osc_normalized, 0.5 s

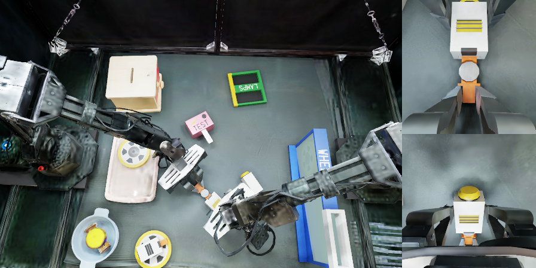R -130 -19 25, 11 14 -98, -76 65 1, 40. L -73 48 16, -32 -39 -86, -76 65 -1, 14. Camera -201 28 784, 36 2 -93, 4 -100 -1

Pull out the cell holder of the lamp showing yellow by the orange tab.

[0.012, 0.003, -0.003, -0.002, -0.001, -0.010, 1.00, 0.005, 0.001, 0.004, 0.000, 0.000, 0.000, 1.00]
